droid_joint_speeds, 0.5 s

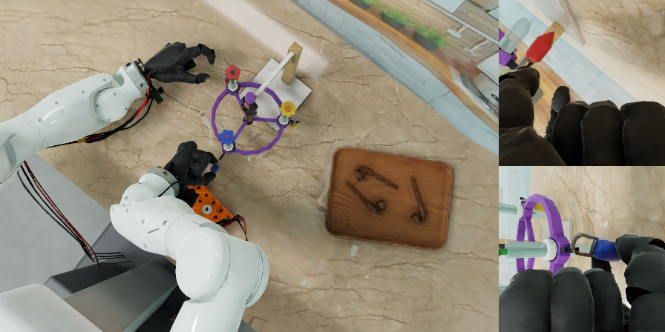R joints 4 -104 -50 -93 -30 41 56, 402 14 84, 27 -66 -70, -85 -50 15, 16, tips -23 -120 186, -7 -147 195, -24 -119 109, -11 -114 98, 0 -120 88. L joints 61 -58 -35 -52 2 -24 24, 580 164 91, 28 -92 -26, 95 30 -4, 23, tips -40 137 199, -31 160 193, -32 128 106, -16 126 95, -5 130 83. Camera 352 -123 1292, 9 6 -99, 61 -79 0

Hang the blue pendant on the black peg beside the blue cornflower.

[-0.02, -0.01, 0.01, 0.07, 0.02, -0.05, 0.00, 1.00, 0.000, 0.000, 0.000, 0.000, 0.000, 0.000, 0.000, 0.000, 0.000, 0.000, 0.000, 0.000, 0.000, 0.000, 0.000, 0.00, 0.00, 0.00, 0.00, 0.00, 0.00, 0.00, 0.73, 0.000, 0.000, 0.000, 0.000, 0.000, 0.000, 0.000, 0.000, 0.000, 0.000, 0.000, 0.000, 0.000, 0.000, 0.000]
